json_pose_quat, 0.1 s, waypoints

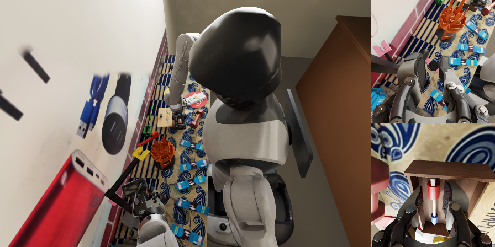R 267 -344 21, -14 1 -99, 98 12 -14, 30. L 312 212 373, 33 -73 -59, -88 -47 9, 14. Camera 168 380 1055, 5 -57 -82, -100 -9 0
{"right": {"position": [0.267, -0.344, 0.021], "rotation": [0.057, -0.660, -0.748, 0.044], "gripper": 0.030}, "left": {"position": [0.312, 0.212, 0.373], "rotation": [0.266, 0.775, -0.441, 0.365], "gripper": 0.014}}

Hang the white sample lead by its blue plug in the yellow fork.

{"right": {"position": [0.266, -0.344, 0.021], "rotation": [0.055, -0.664, -0.745, 0.040], "gripper": 0.029}, "left": {"position": [0.303, 0.227, 0.339], "rotation": [0.281, 0.766, -0.420, 0.397], "gripper": 0.000}}
